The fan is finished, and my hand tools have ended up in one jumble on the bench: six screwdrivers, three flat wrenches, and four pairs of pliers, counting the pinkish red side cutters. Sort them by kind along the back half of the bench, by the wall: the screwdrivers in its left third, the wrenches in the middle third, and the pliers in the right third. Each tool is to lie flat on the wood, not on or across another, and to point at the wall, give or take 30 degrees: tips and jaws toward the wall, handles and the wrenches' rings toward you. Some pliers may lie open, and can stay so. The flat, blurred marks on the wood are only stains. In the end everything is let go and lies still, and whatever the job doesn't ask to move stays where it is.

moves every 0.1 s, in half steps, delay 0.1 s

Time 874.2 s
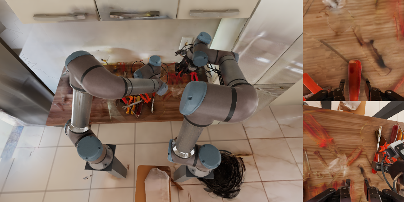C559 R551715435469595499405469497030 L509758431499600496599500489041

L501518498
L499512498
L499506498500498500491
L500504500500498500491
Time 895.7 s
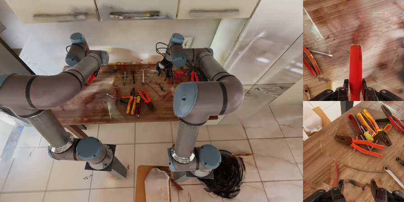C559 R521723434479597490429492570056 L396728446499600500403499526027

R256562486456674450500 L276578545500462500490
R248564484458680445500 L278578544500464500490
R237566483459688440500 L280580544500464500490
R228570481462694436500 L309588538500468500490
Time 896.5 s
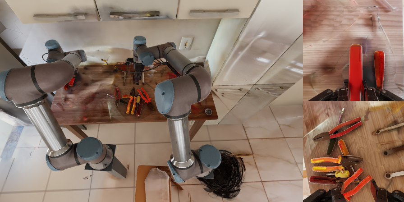C559 R476733433495597477537524590056 L348750456500600499400500498027

R210576475481704412500 L480582503
R245568474485678421500 L490556503
R280562474490654430500 L496538499
R325550474493622442500 L499524498500500500514
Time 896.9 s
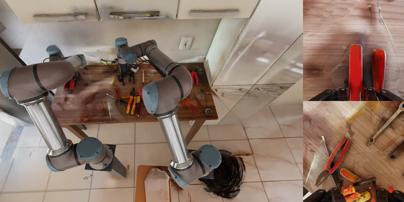C559 R456738433501596471578517560056 L346758457500600500400500497027

R374540476495590456500 L499514498500500500514
R418528480497558472500 L499510498500500500514
R455518487498532484500 L500506500500500500514
R477510492500514492500 L500504500500500500513
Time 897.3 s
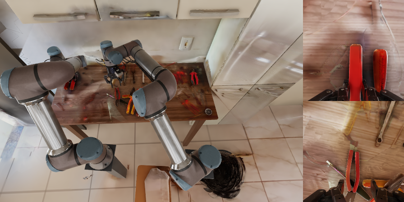C559 R439743431507594467598500521056 L346760457500600500400500497041

R488506495499506496500
R493504498
R498504499
hold
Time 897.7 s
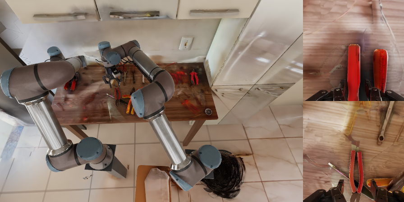C559 R437744430508594466598498518056 L346760457500600500400500497041

hold
hold
hold
hold
R501508498 L500492500
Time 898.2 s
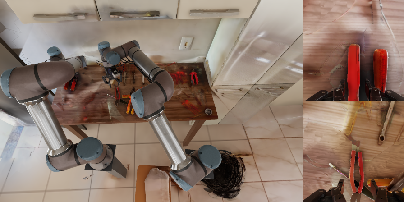C559 R437744430508594466598498519056 L346761457500600500400500497041

R503516495 L500484500
R505544486 L505452497
R507568480 L509420496
R506578476 L541390483502500491500
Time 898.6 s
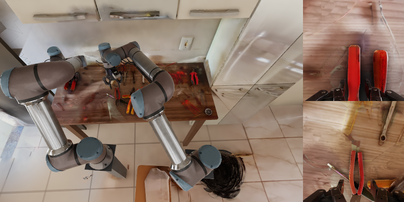C559 R437748429508594466598498519056 L346758456500600499400500497041

R505580474 L573374470502500485500
R506566476 L611364452502500477500
R505554478 L640360436502500468500
R502538485 L659354427501500465500
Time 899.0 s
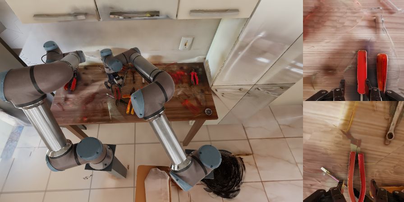C559 R438756427508594466598498519056 L353745453506600500400506497041

R501526487 L670350422502500462500
R500514494 L666354423501500465500
R499506496 L660360424501500467500
R498500499502502499491 L627388440501500473500
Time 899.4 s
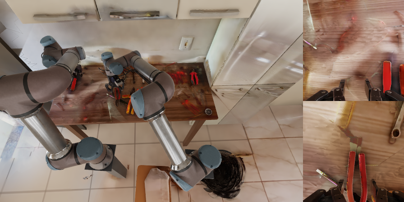C559 R439760425508594466598498519056 L375726443522598501403522497041

R498498501502502499491 L595416454501500479500
R498496501502502499460 L561446471501500487500
R499496502500502500460 L537468482500500492500
R499496502500500500460 L520482490
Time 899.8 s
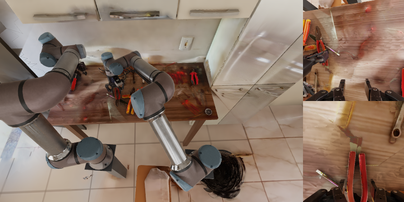C559 R439760425508594467598498518047 L386717438530595501405530497041

R499496502500500500460 L509490496
R499494502500500500460 L505494497
R499492502500500500460 L502496499
R501474502500500500460 L502496499
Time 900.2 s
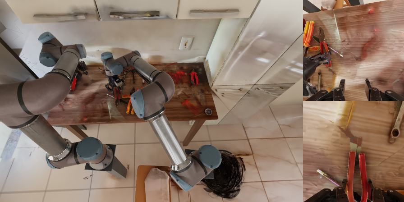C559 R438760425508594467598498518043 L387716438531595501405531497041

R501456502
R507422502501496502490
R512390505501492504490
R554388517503468512490
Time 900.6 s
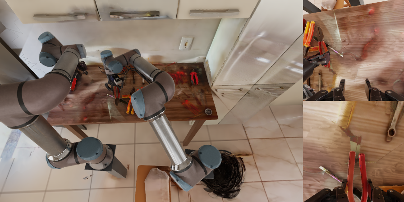C559 R438755425508594466598498518043 L387715438531595501405531497041

R596394528506444521490
R644412543510416528490
R679430550511394534490
R701440556512380536490
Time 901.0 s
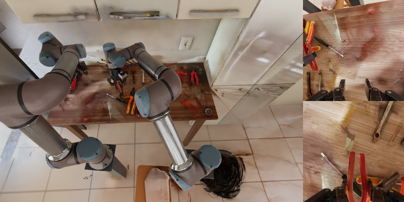C559 R450741429507595471590506543043 L387715438531595501405531497041

R714446559514370536490
R716450559515368531490
R714454559514370529490
R676462548512392522490
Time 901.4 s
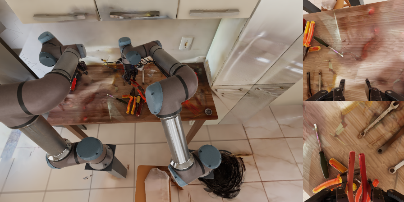C559 R476734437506598480554514583043 L387715438531595501405531497041

R638472538510416516490
R591482523507446511490
R555490512503468505490
R531496506501482504490
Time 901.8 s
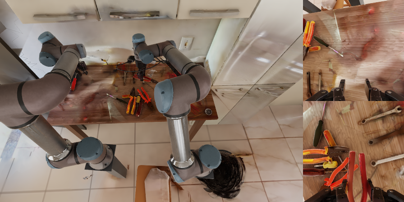C559 R490731441505599486525513596043 L387715438531595501405531497041

R515500502501492502490
R508502500
R504502499
hold
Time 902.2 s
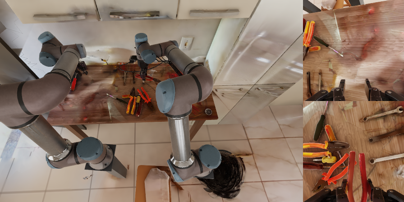C559 R493730441504599486520512597043 L387715438531595501405531497041

hold
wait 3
R509502504500494500490
R518504506502488501490
R558512518505462505490
